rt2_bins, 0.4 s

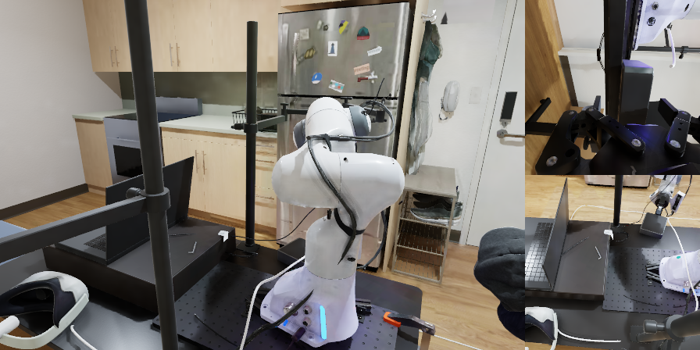R 145 -314 4, 28 96 -8, 3 7 100, 87. Camera -149 623 574, 43 -85 -30, -89 -45 0

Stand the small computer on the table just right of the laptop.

0 128 128 128 128 128 128 0
